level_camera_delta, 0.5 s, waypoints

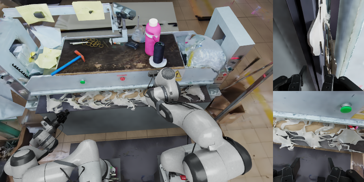R 127 943 604, -6 94 33, 98 0 19, 60. L -630 1274 591, 50 12 86, 6 -99 11, 38. Camera 1296, -1 84 54, 100 1 0

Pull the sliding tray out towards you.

R557487455495508500501 L505499485501501500462
